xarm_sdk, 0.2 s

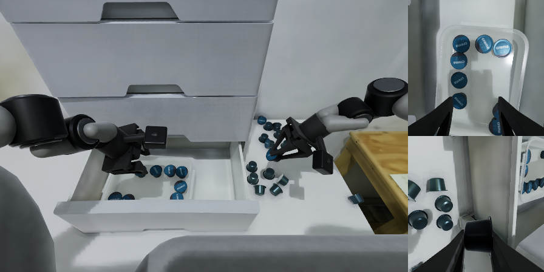R 402 -136 172, -3 60 -80, 1 80 60, 25. L 361 205 191, 21 -34 -92, -98 -3 -21, 47. Base. Camera 64 61 589, 70 0 -72, 0 -100 0
right.set_servo_cartesian([402.0, -135.9, 171.8, 143.2, -2.0, -179.4])
right.set_gripper_position(234)
left.set_servo_cartesian([361.1, 205.0, 191.1, -166.8, -19.6, -92.8])
left.set_gripper_position(448)
base.move(0.0, 0.0, 0.0)

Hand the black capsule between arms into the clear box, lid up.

right.set_servo_cartesian([385.1, -129.9, 186.7, 139.3, -2.2, -178.7])
right.set_gripper_position(210)
left.set_servo_cartesian([358.1, 186.8, 196.4, -167.9, -20.6, -91.8])
left.set_gripper_position(456)
